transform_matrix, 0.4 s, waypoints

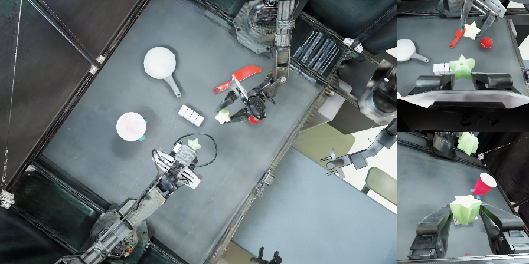R -66 -74 187, 38 87 -33, 87 -22 44, 38. L -45 82 246, -1 -70 -71, -100 2 -1, 25. Camera -99 117 1417, 5 -9 -99, -83 -55 0
right matrix: -0.307 0.873 0.379 -0.066 0.451 -0.217 0.866 -0.074 0.838 0.437 -0.327 0.187; gripper: 0.038
left matrix: -0.019 -1.000 -0.008 -0.045 -0.711 0.019 -0.703 0.082 0.703 -0.008 -0.711 0.246; gripper: 0.025

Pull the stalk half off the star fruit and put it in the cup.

right matrix: -0.203 0.823 0.530 0.023 0.831 -0.141 0.537 -0.098 0.517 0.550 -0.656 0.166; gripper: 0.000
left matrix: 0.001 -1.000 -0.003 0.093 -0.960 0.000 -0.280 0.108 0.280 0.003 -0.960 0.219; gripper: 0.000
